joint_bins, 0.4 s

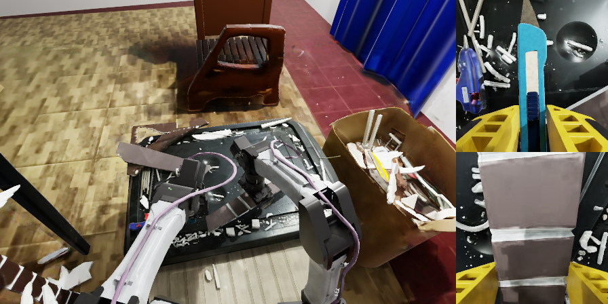R joints 24 108 86 -67 7 83, 336 -70 56, 7 -10 -99, -86 -52 -1, 58. L joints -17 74 59 -53 -8 -17, 282 136 105, 39 3 -92, 4 -100 -2, 24. Camera -59 43 785, 63 -4 -78, -6 -100 0

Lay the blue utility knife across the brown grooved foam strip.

128 135 123 135 128 156 143 127 129 128 128 127 127 51
